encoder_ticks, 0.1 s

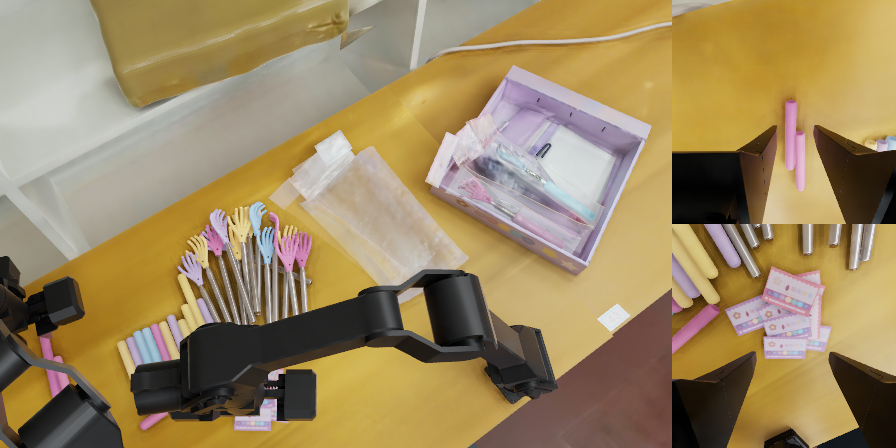R joints 64 119 93 -66 0 98, 170 117 53, -2 -3 -100, -56 -83 3, 68. L joints 13 134 117 -76 0 24, 434 332 49, -4 0 -100, -19 -98 1, 34. Camera -25 108 917, 38 -25 -89, -56 -83 0
2772,3399,3105,1295,2047,3161,68,2197,3574,3383,1189,2043,2321,34

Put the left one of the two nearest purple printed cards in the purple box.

2778,3413,3107,1309,2044,3170,68,2197,3574,3383,1189,2043,2321,34
